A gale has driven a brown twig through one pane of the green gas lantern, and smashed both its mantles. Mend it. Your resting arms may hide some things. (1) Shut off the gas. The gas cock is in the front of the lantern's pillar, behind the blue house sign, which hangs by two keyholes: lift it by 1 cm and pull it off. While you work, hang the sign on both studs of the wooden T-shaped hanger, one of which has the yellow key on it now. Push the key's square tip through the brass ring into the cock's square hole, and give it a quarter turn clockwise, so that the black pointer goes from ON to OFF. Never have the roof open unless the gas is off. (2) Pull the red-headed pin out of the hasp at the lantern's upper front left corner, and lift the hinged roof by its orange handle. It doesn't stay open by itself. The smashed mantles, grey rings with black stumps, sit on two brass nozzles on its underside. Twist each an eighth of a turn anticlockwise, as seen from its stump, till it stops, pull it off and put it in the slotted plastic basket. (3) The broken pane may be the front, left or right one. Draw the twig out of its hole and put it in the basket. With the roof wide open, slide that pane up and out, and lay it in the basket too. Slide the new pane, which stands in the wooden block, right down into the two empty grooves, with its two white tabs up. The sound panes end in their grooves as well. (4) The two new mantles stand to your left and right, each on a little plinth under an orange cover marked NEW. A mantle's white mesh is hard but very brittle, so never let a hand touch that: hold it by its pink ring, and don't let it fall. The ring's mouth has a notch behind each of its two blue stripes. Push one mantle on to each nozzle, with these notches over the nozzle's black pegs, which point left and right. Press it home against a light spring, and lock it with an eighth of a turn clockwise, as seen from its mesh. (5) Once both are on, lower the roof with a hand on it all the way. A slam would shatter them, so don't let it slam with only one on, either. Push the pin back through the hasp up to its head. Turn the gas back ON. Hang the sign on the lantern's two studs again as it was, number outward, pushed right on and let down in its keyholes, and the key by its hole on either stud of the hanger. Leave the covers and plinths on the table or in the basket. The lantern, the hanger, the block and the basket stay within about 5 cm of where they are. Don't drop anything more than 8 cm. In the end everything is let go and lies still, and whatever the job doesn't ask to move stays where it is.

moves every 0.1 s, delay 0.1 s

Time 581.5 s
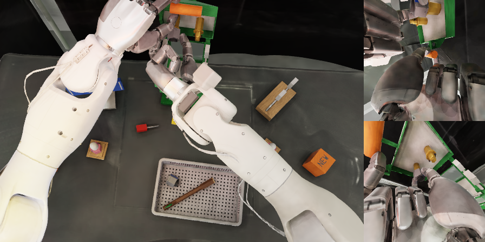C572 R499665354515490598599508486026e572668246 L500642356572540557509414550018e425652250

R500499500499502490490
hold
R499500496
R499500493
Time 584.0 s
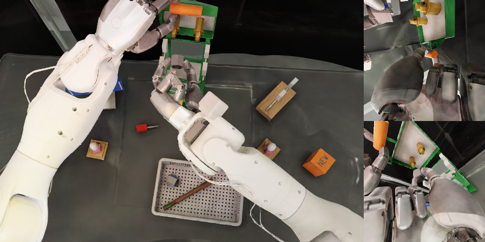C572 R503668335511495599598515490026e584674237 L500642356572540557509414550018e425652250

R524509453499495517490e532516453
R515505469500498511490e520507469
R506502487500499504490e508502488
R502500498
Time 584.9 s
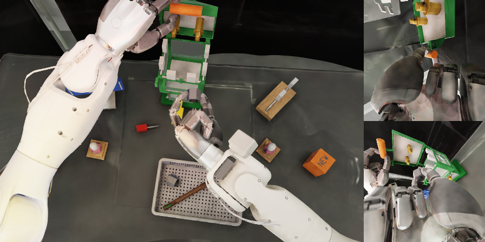C572 R511672318506498600593536495026e596681219 L500642356572540557509414550018e425652250

R512548473481504501490e505510472
R515565457473505501490e506512461
R516573443468505501490e507510454
R516572432466504501490e508506451
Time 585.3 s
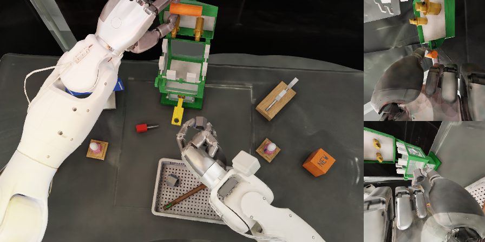C572 R517694305512530595592533478026e598684207 L500642356572540557509414550018e425652250

R514563426467502500490e508502452
R510551429470501500490e507498457
R507536441476501500490e505496468
R504520463486500500490e504497480
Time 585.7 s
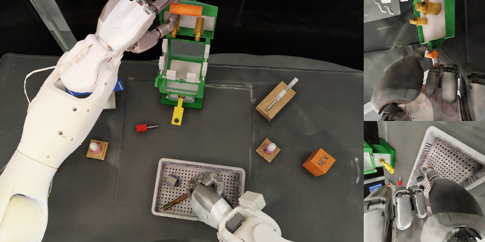C572 R522718277514568571591519463026e601685189 L500642356572540557509414550018e425652250

R502507486495500500490e502498492
R500501497
hold
hold
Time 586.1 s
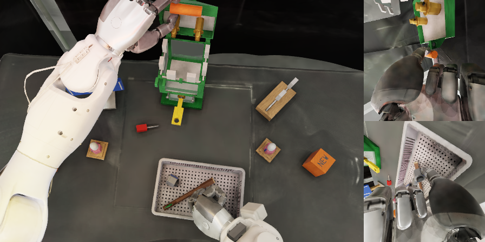C572 R523721270515574566591516462026e602684185 L500642356572540557509414550018e425652250

hold
R501506501
R501512501
R500514501501500500490
R500509501
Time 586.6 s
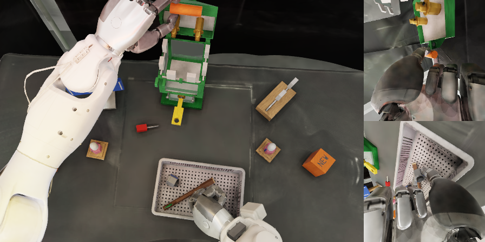C572 R523725271515574566591516462026e601685185 L500642356572540557509414550018e425652250

R500507500
R499509500e494503493
R499506500500500500518e495503494
R500501499500500501518
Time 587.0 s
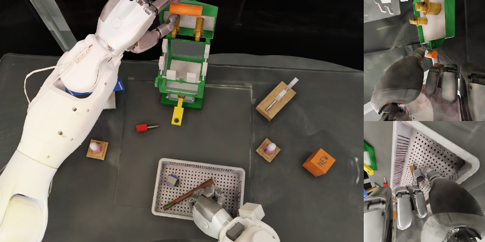C572 R523728271515573566591516462026e600685184 L500642356572540557509414550018e425652250

R500500500500500500512
hold
hold
hold
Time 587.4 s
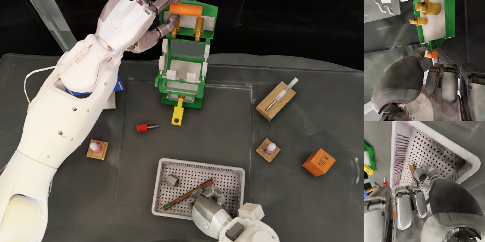C572 R523728271515573566591516462038e600686183 L500642356572540557509414550018e425652250

hold
R502494501
R504489502
R504487503
R504487504
R504487504
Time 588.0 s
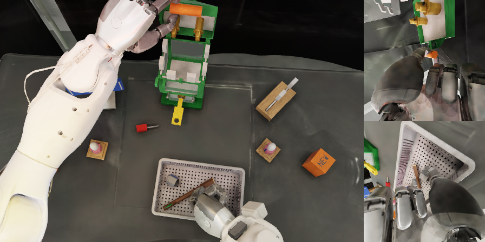C572 R524724272515574566591516462038e601685184 L500642356572540557509414550018e425652250

R504487503
R504486503
R503489503
R502495501
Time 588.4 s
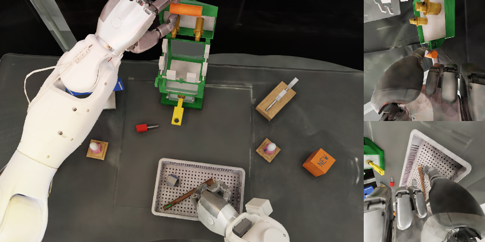C572 R526718273515574566591516462038e602684185 L500642356572540557509414550018e425652250

hold
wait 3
R500500501e500500500
R501499503502500499500e500500501
R503498506504500498500e501500502
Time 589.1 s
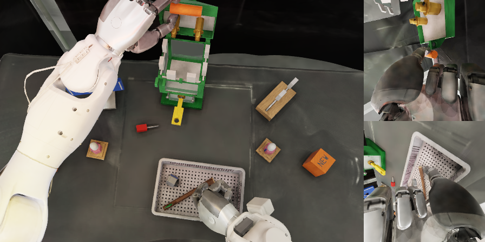C572 R526718273515573567591516462038e603684185 L500642356572540557509414550018e425652250

R504497509505499497500e501500503
R505496512507499495500e500500504
R506495515509500494500e500500505
R507493517510499494500e500500506
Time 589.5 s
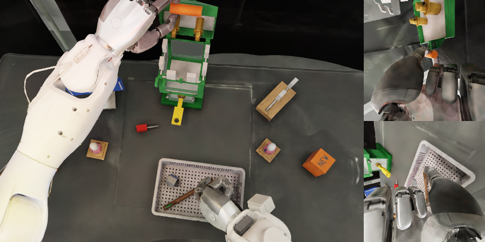C572 R528716278519566573592514464038e603684187 L500642356572540557509414550018e425652250

R508491518511499492500e501500507
R508488520512499491500e501500508
R508486522514498490500e501500509
R508484523515498489500e501499509
